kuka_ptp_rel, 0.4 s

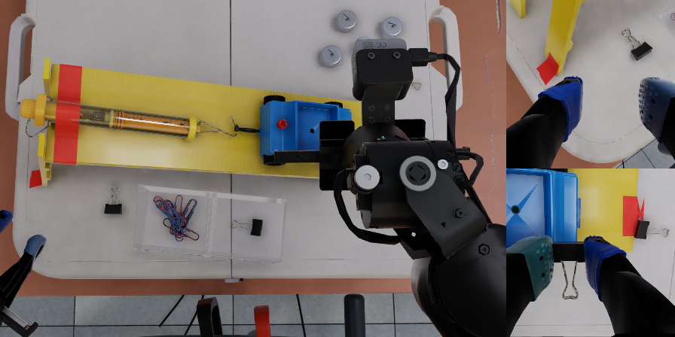R joints 25 29 -41 87 35 -32 -58, 314 -126 109, 34 -1 -94, 2 -100 2, 18. L joints 19 -46 10 89 -27 -24 -1, 222 217 94, 61 -41 -68, -56 -83 0, 37. Camera 204 -35 638, 16 3 -99, 1 -100 -2

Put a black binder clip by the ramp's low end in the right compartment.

R: PTP_REL {A1 -3.39, A2 -6.86, A3 -3.40, A4 5.00, A5 -9.47, A6 -8.11, A7 -6.39}
R: GRIP(0.0)
